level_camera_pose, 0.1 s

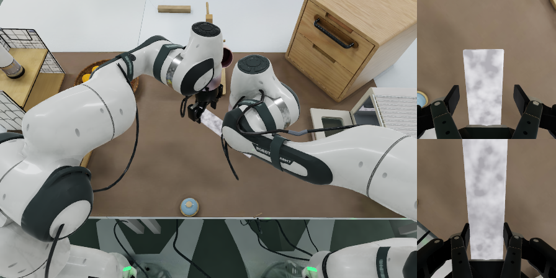R 106 772 424, 1 100 0, 67 0 75, 52. L -3 769 522, 0 100 -2, 66 2 75, 78. Camera 949, 1 88 48, 100 -1 0
R526693356501600500567500575052 L499692381500600498566502575078

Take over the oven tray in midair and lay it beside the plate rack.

R527693356501600500567500575012 L499695380503600497566500575077
